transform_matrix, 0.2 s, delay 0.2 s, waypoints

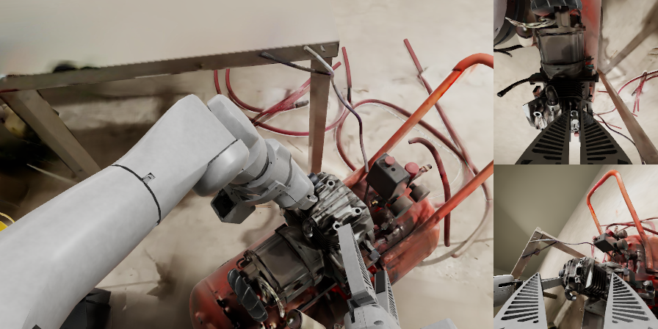R 588 64 702, 91 19 -37, -21 -56 -80, 118. L 693 169 670, 30 -30 -91, 71 70 0, 16. Camera 363 142 1353, 47 19 -86, 21 -97 -10
right matrix: 0.362 -0.213 0.908 0.588 -0.805 -0.562 0.189 0.064 0.470 -0.799 -0.375 0.702; gripper: 0.118
left matrix: -0.634 0.714 0.298 0.693 0.648 0.700 -0.298 0.169 -0.421 0.004 -0.907 0.670; gripper: 0.016

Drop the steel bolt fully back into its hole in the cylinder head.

right matrix: 0.361 -0.213 0.908 0.588 -0.806 -0.562 0.188 0.064 0.470 -0.799 -0.375 0.703; gripper: 0.120
left matrix: -0.632 0.713 0.302 0.693 0.647 0.701 -0.299 0.168 -0.425 0.006 -0.905 0.671; gripper: 0.017
